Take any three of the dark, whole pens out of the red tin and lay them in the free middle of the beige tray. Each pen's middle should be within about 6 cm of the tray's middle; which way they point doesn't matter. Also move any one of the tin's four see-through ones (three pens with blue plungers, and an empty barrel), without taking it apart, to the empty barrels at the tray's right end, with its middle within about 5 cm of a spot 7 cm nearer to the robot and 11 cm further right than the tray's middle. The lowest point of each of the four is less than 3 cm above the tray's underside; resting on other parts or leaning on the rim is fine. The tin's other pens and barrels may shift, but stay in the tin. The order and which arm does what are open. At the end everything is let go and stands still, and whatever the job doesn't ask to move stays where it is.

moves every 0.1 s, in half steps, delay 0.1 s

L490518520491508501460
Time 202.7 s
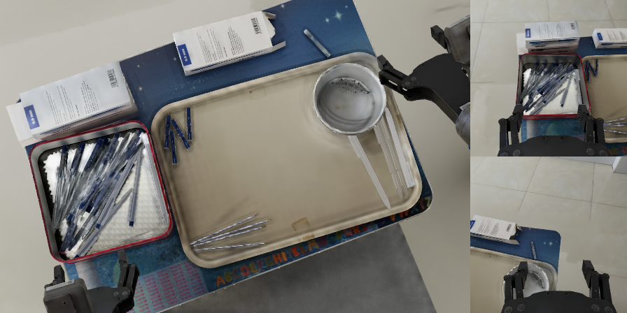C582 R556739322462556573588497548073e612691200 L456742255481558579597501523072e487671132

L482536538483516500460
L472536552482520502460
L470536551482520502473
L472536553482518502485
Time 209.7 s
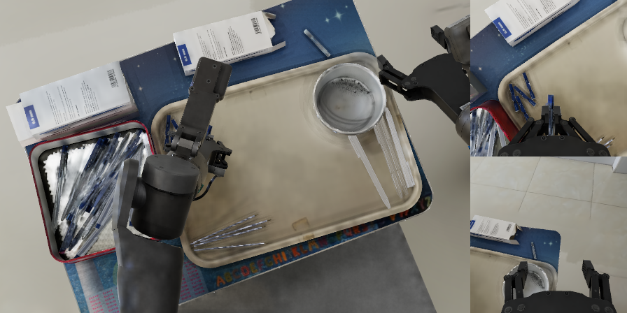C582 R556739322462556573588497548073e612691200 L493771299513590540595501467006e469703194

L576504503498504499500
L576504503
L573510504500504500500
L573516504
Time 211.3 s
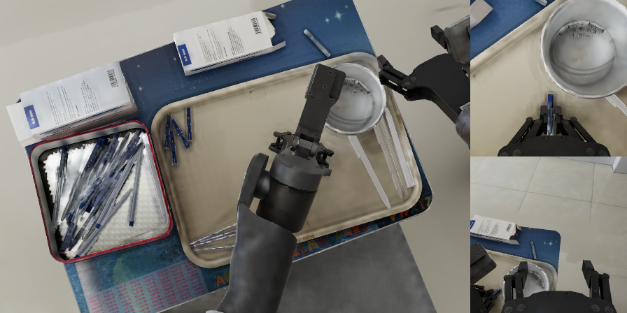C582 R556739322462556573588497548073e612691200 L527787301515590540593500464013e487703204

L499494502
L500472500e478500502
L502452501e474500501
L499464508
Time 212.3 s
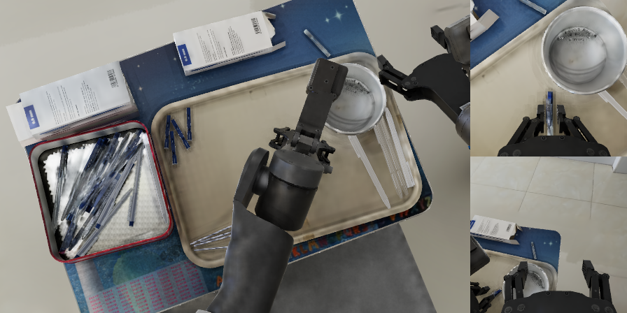C582 R556739322462556573588497548073e612691200 L527781300515591539593500464018e483703204

L437468496497492503507
L436470493497492501500
L435478491497494503500e457498490
L433482492497494503500e455496494
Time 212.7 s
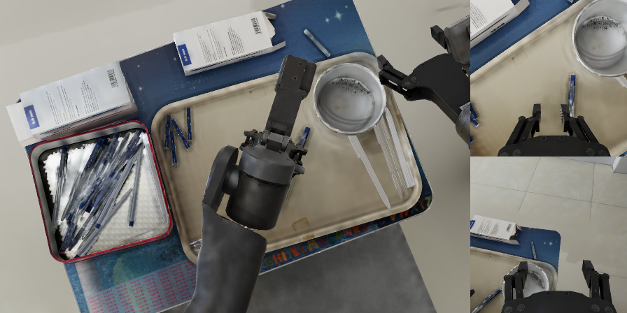C582 R556739322462556573588497548073e612691200 L515775298512593536595500468027e477703201

L429488495496494505500
L431492496497494503500
L429496495497494503500
L428498492496492505500
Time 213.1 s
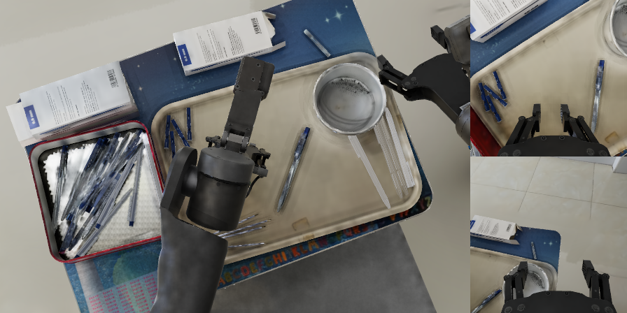C582 R556739322462556573588497548073e612691200 L501773296508594533596501472027e469702200

L430498493496492505500
L431498491497494503500e447486499
L424498493496494505500
L427498494496494505500
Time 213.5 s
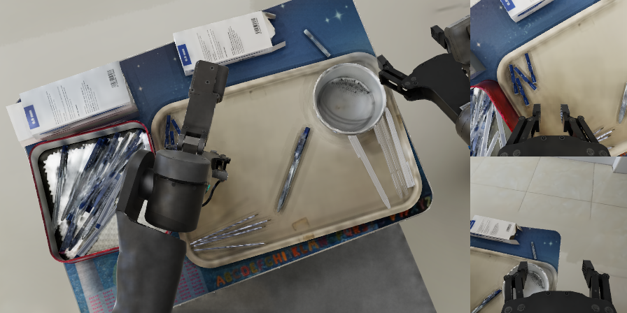C582 R556739322462556573588497548073e612691200 L487774293505595530597502477027e461700198

L429498495496496505500
L428498492496496505500
L428498492496494505500
L428500492496494505500
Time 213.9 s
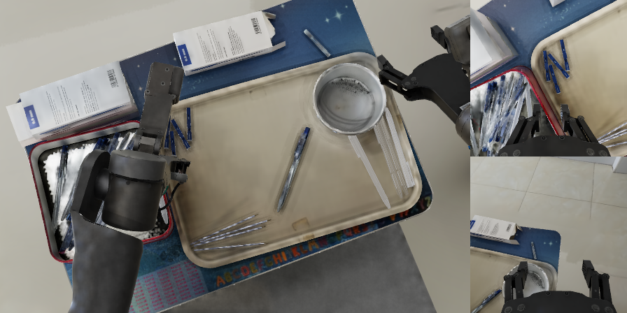C582 R556739322462556573588497548073e612691200 L474773291502596527598504480027e452697198

L426500492496494505500
L426500492495492502500
L426500492495492502500
L424500491496494505500
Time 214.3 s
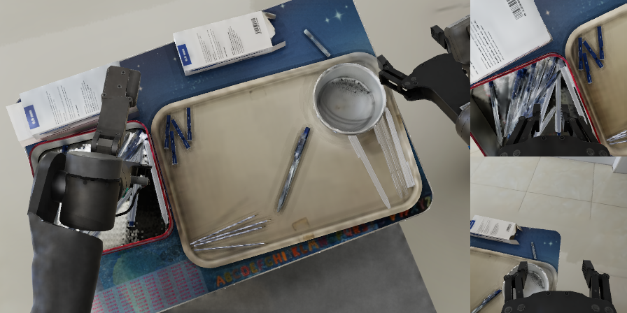C582 R556739322462556573588497548073e612691200 L460774289499597523599505484027e445693198

L455500496
L462500499499496504500e470478506
L461500496497496501500e467474509
L446498495496496505500
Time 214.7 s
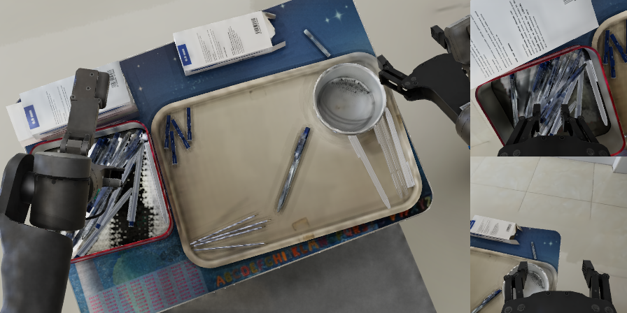C582 R556739322462556573588497548073e612691200 L450774287497598521599506487027e440690198

L473500498
L479500499
L477500498499498502500e479480505
L473500498e476478508
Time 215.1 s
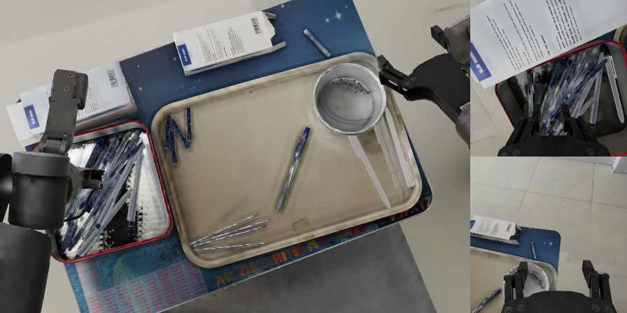C582 R556739322462556573588497548073e612691200 L445774287495598520599507489027e436687198

L477500500
L481500499499498502500
L485500499
L485500499e484484509
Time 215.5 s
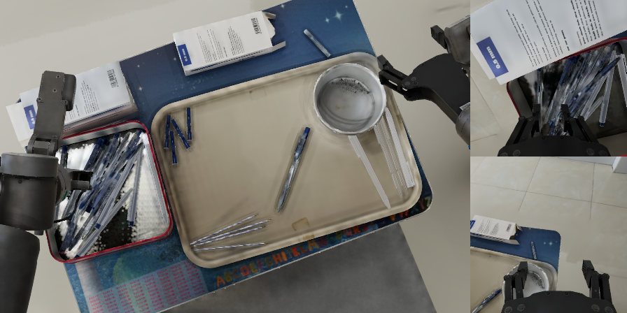C582 R556739322462556573588497548073e612691200 L441774286494598519599508489027e433684199

L483500500497498501500e481480510
L480498501
L490498503
hold
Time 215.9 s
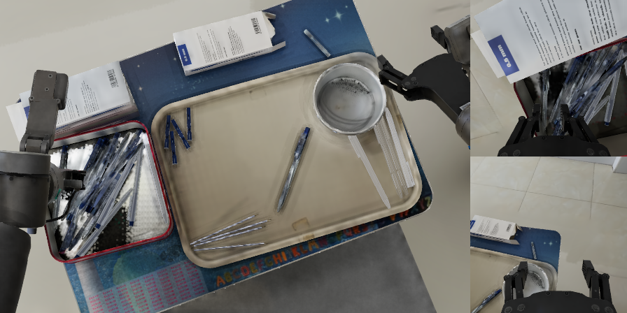C582 R556739322462556573588497548073e612691200 L439774286493598518599509490027e431682200

hold
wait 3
L499516515501498498500
L500532528
L500538534
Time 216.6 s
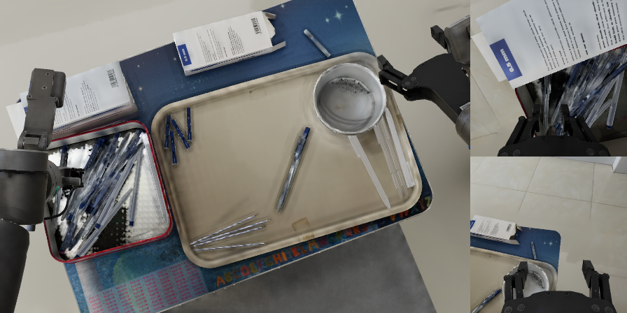C582 R556739322462556573588497548073e612691200 L438776288494598518599508491027e431682202

L501538537501498498500
L500536523e509496540
L498534510e505494527
L493526502
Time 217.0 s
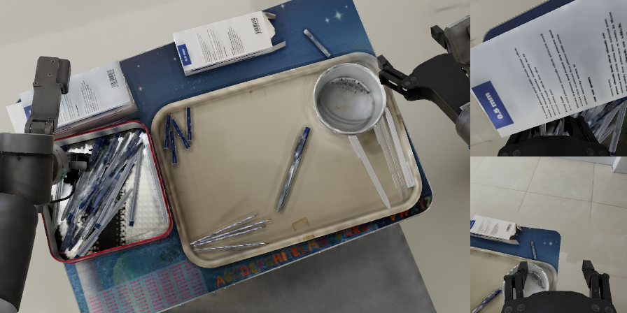C582 R556739322462556573588497548073e612691200 L438784293495598518599507492027e434683210

L499520502
L501512503
L502508501
L501504503500500500494
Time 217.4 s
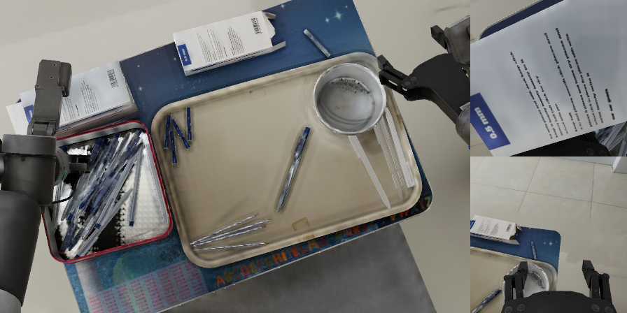C582 R556739322462556573588497548073e612691200 L438787293494598518599507492027e435683212

L502504501500500500494
L500506500500500500488
L500506500500500500488
L499506497500500500490e495494507
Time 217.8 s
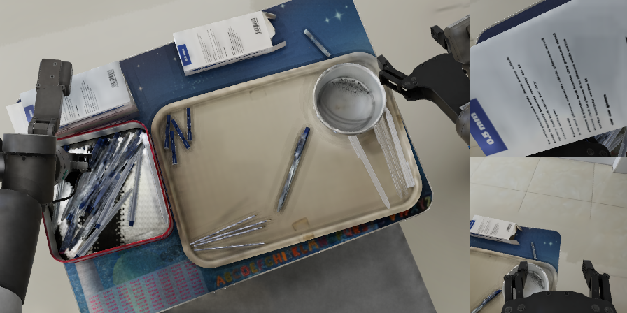C582 R556739322462556573588497548073e612691200 L438788294495598518599506492015e435683212

L499504497500500500493e495492507
L496492499499502502495
L496480500499500502495
L502454501500500500495
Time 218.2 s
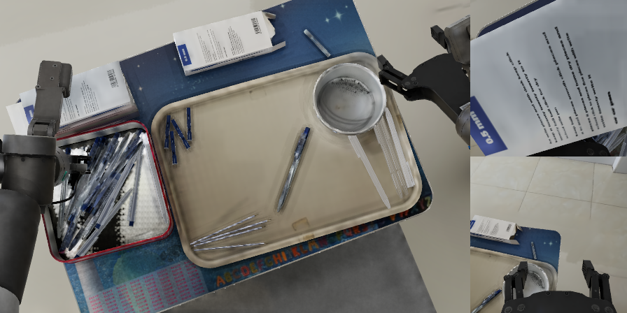C582 R556739322462556573588497548073e612691200 L438788293495598518599507492006e434682213

L504432501502500501495
L504424501502500501504
L506426500
L506456502
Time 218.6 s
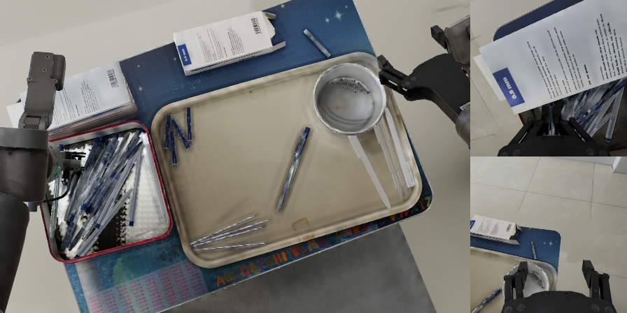C582 R556739322462556573588497548073e612691200 L438775292494598517599507492006e430679209

L503486503e490488498
Le491490501
L497496503
hold
